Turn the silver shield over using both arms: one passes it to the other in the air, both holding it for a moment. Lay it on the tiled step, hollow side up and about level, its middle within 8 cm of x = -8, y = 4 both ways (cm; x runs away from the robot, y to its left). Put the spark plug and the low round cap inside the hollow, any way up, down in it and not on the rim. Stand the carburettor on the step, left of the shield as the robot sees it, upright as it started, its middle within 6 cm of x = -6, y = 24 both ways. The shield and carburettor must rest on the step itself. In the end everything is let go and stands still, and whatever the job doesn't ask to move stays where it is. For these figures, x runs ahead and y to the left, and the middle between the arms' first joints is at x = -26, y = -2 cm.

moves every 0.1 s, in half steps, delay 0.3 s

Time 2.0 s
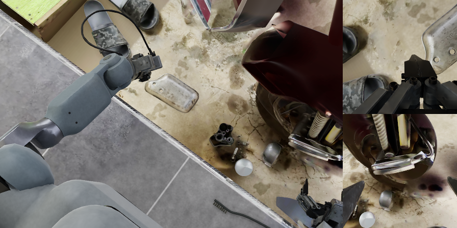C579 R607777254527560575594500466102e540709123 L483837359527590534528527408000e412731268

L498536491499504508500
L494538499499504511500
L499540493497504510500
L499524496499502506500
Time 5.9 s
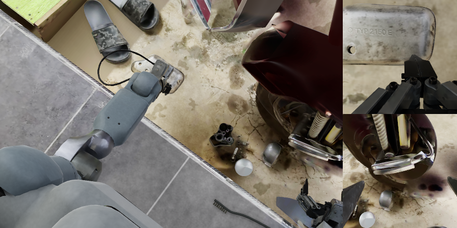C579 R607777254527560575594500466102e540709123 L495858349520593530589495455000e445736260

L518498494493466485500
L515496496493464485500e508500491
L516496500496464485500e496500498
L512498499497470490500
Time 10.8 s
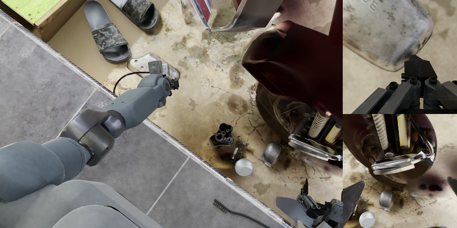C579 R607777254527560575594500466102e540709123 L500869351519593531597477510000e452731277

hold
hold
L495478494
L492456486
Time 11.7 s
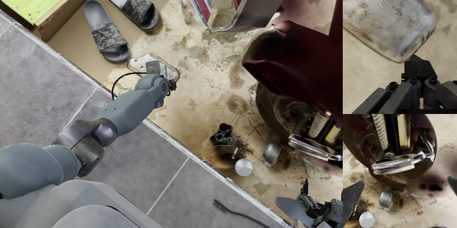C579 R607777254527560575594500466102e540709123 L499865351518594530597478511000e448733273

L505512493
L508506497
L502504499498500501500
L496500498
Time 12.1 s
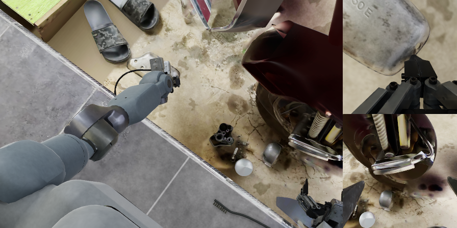C579 R607777254527560575594500466102e540709123 L501869353519593530597477511000e455729281

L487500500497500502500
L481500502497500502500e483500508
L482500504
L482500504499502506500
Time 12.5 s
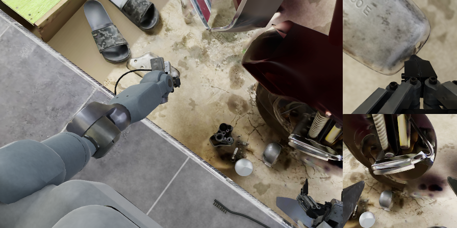C579 R607777254527560575594500466102e540709123 L501869352518594529597478510000e456729282

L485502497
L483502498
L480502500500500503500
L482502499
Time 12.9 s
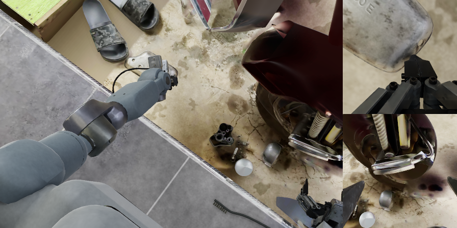C579 R607777254527560575594500466102e540709123 L498869353516595528597480511000e453729283

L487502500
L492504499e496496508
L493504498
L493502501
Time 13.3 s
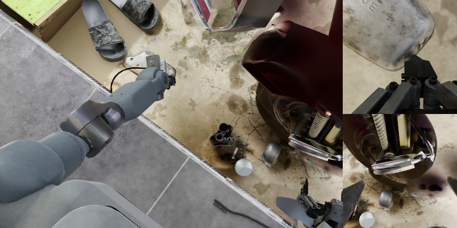C579 R607777254527560575594500466102e540709123 L496868353516595528597481511000e452729282

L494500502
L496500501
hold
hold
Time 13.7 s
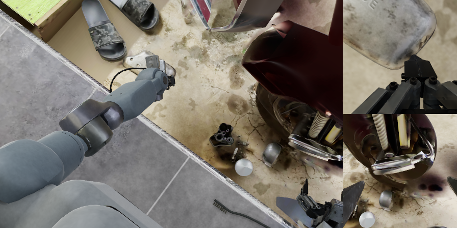C579 R607777254527560575594500466102e540709123 L496869353515595527598481511000e451729283

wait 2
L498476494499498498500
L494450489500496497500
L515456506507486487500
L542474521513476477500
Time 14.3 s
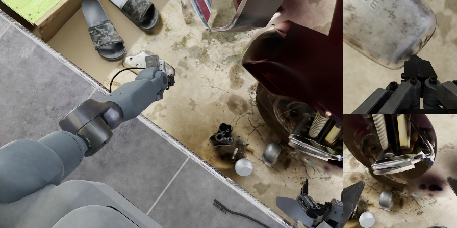C579 R607777254527560575594500466102e540709123 L494868352514595527598482512000e449730281

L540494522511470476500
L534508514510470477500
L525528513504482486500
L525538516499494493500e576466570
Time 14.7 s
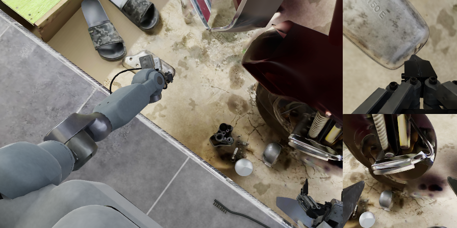C579 R607777254527560575594500466102e540709123 L496862356520591536592470525000e444733276

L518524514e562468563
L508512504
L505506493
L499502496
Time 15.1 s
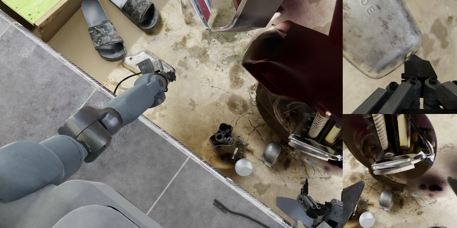C579 R607777254527560575594500466102e540709123 L499868360522589541587463532000e452730281

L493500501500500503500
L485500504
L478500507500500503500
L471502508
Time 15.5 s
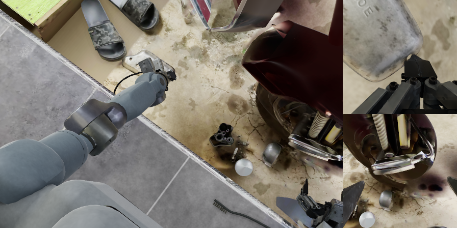C579 R607777254527560575594500466102e540709123 L499868359522589540588464532000e454729283

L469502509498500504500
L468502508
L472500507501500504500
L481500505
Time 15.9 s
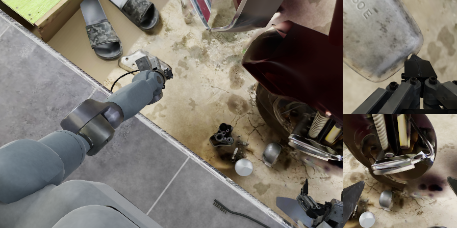C579 R607777254527560575594500466102e540709123 L494868361520590540588466532000e452729283

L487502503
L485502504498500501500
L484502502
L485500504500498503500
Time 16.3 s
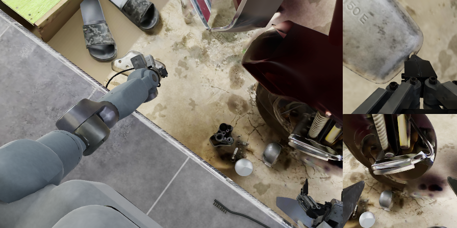C579 R607777254527560575594500466102e540709123 L490868363519590540589467532000e449729283

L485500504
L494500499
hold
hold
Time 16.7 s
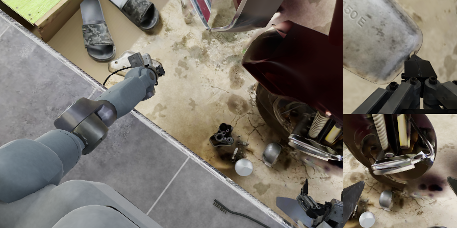C579 R607777254527560575594500466102e540709123 L487868364517590540589469533000e448729284

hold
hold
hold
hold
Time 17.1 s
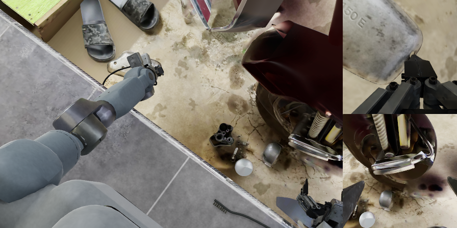C579 R607777254527560575594500466102e540709123 L486868364517590540589469533000e444730281

L497476487
L493450478
L479440489506506501500
L472438507507508502500
L454450513508510507500
L450458514510512510500
L446466512510514513500
